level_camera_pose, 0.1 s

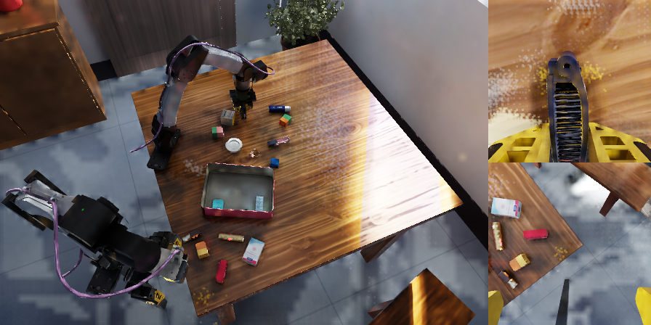R -178 774 202, 44 89 -11, -25 1 -97, 93. L -14 1067 966, -2 100 5, 99 1 14, 23. Camera 1084, -1 84 54, 100 1 0
R455693300544589489475501403093 L497767492498600505599501514023

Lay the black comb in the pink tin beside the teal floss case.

L495762490496600504599503514019
